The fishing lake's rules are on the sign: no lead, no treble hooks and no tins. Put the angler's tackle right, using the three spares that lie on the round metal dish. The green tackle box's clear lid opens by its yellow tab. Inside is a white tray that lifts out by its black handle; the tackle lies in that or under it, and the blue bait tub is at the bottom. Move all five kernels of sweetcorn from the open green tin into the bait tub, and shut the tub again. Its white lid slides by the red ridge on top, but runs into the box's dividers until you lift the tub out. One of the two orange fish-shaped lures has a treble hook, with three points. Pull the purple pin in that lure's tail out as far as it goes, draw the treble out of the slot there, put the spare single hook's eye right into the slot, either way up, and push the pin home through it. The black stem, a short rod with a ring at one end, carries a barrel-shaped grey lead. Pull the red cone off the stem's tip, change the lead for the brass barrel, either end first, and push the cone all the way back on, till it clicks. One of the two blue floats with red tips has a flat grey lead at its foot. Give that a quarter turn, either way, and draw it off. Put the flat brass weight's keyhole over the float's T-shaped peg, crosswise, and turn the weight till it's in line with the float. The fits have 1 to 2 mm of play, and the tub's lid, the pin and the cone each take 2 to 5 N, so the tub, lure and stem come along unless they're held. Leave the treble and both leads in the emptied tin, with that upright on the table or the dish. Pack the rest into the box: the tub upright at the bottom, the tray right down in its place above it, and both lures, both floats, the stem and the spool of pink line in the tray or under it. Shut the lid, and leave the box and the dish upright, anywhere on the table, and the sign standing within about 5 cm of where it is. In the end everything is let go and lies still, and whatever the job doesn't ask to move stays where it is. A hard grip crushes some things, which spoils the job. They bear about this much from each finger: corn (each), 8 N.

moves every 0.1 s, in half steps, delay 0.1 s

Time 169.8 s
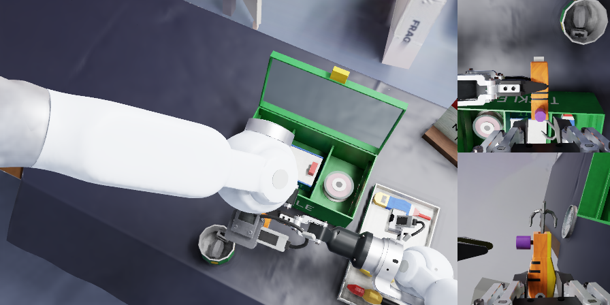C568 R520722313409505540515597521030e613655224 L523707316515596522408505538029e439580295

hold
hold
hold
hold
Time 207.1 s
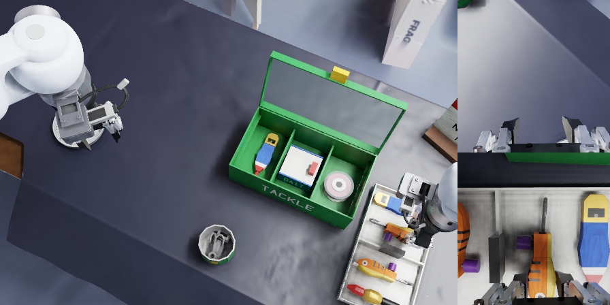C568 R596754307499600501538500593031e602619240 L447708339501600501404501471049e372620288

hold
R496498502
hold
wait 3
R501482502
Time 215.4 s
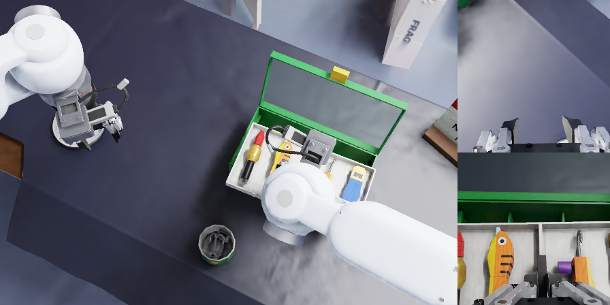C568 R540723333518588543592500460010e597632250 L447708339501600501404501471049e372620288

R513504545498506501491e491534515
R513508547496506500491e490544517
R509510542496506502491
R509510537
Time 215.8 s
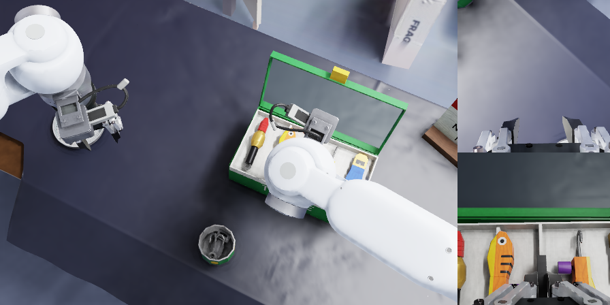C568 R542724341520589541591500458010e595636252 L447708339501600501404501471049e372620288

R507514521
R503520507e499534503
R502516499e502530499
R498510496
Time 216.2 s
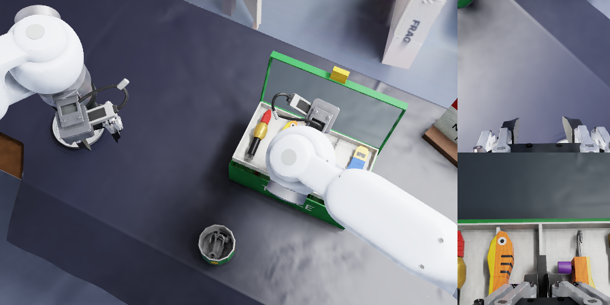C568 R543726344520589541590500457010e594639254 L447708339501600501404501471049e372620288

hold
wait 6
R502506499
R502510499
R500514500
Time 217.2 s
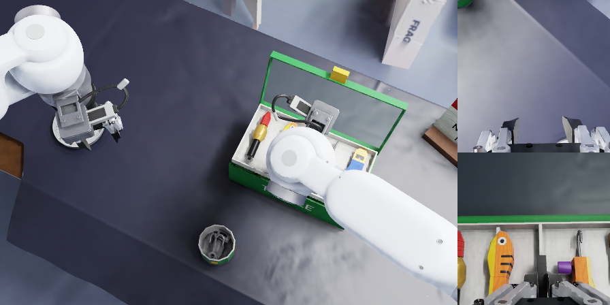C568 R543727344519589541590500457010e594641254 L447708339501600501404501471049e372620288

R500518500
R500514500e500520500
R501514497e500522500
R499512498
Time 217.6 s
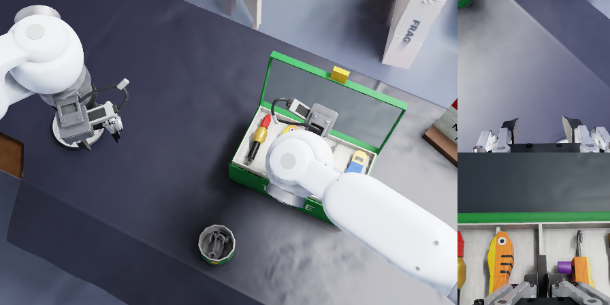C568 R543730344520589541590500457010e594643254 L447708339501600501404501471049e372620288

R500512500
R498514501
R500516500
R499516498
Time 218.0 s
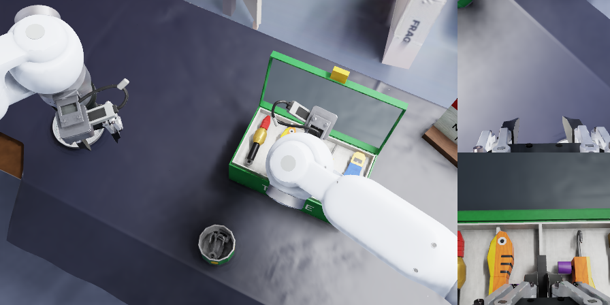C568 R543732344519589541590500457010e594645254 L447708339501600501404501471049e372620288

R500514500
R500514500
R500514500
R499512498
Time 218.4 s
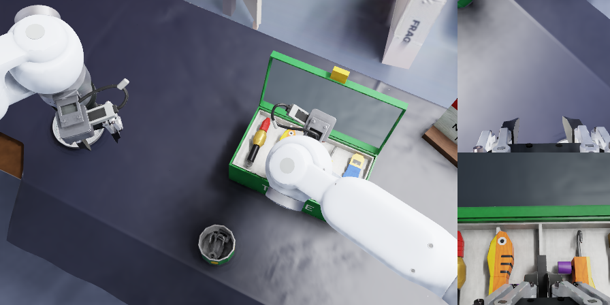C568 R543734344519589541590500457010e594646254 L447708339501600501404501471049e372620288

R499508498
R499506498
R499506498
R499506498
R499504498
R499504498
R499504498
hold
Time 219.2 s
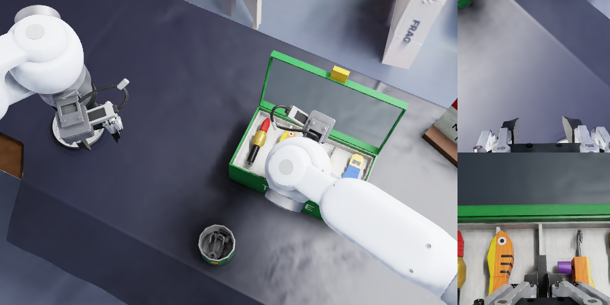C568 R543735344520589541590500457011e594646254 L447708339501600501404501471049e372620288

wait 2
R499502498498500501521
R499502498498500501521
R499502498500500500517
R500500500500500500505
hold
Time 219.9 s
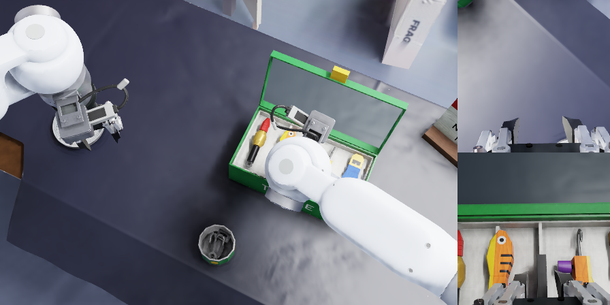C568 R543735344519589541590500457029e594646254 L447708339501600501404501471049e372620288

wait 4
R500480500
R500460500
R505430511504500498500
R508412518506500498500
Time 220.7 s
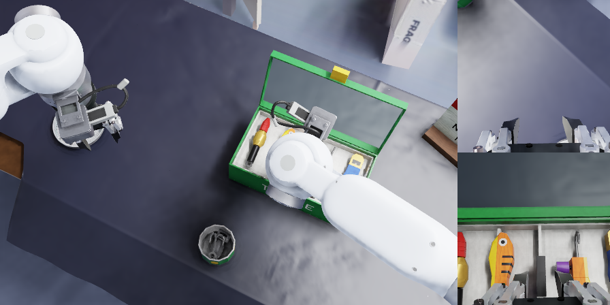C568 R543726345520589541590499457029e594643254 L447708339501600501404501471049e372620288

R515396535511500495500e505474496
R520390548515500494500e503474497
R522390552515500494520
R527386554515502494520
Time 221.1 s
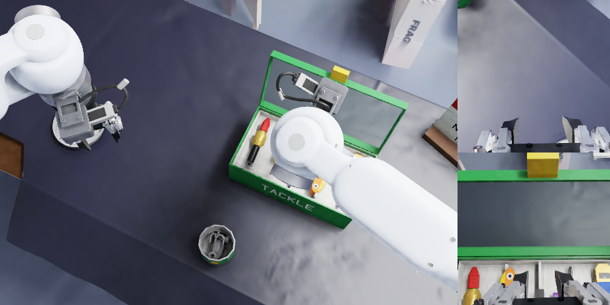C568 R547708352523585548590499457035e594637253 L447708339501600501404501471049e372620288

R525392553515502494515
R526396550515500494500
R521420539511500495500
R515438530509500496500
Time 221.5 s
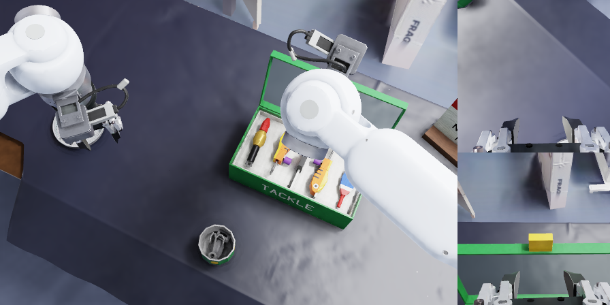C568 R552687362527579555590499457049e593629253 L447708339501600501404501471049e372620288

R506470515
R502488506
hold
hold
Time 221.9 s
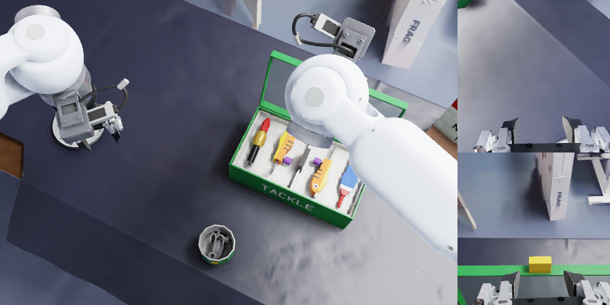C568 R552684363527578557590499457049e593628254 L447708339501600501404501471049e372620288

R507514517
R516530532501502502500
R522546536
R523550534
R517540525
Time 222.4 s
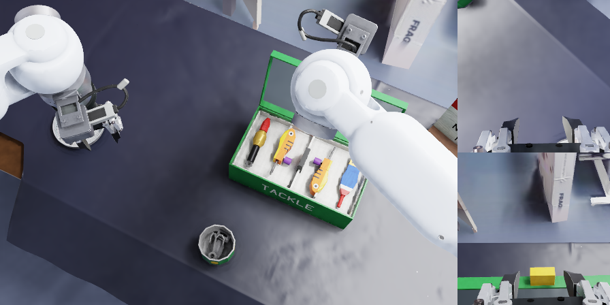C568 R555691370527577557590501457049e591631255 L447708339501600501404501471049e372620288

R512530517
R506516508
R503512503
R503506501500500500474
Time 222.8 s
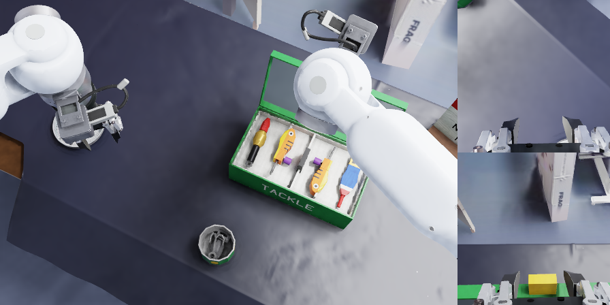C568 R556695373527578557590501456046e590633257 L447708339501600501404501471049e372620288

R503504501500500500474
R502502499499500498481
R502502499497500499494
R502502499498500501494
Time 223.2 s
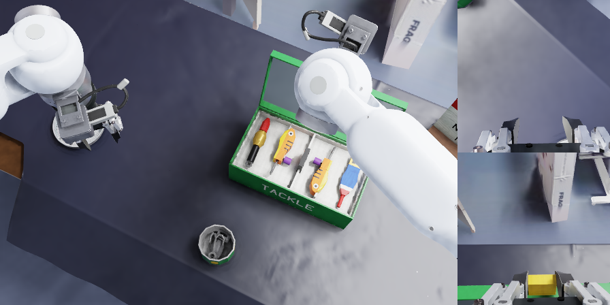C568 R557695373527578557590500457030e590633257 L447708339501600501404501471049e372620288

R502502499500500500494
R502502499500500500504
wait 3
R491496478
R482490458502500499500
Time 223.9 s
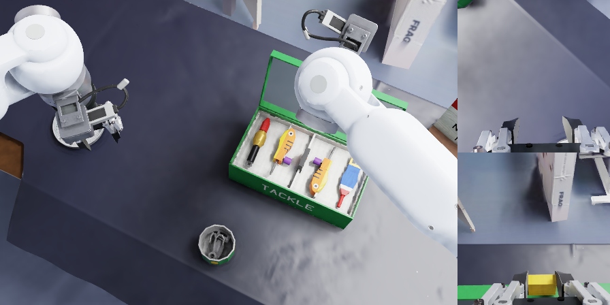C568 R556695372527578557590500456030e591633256 L447708339501600501404501471049e372620288

R468490440
R460490432
R457498429502498499500
R457506429
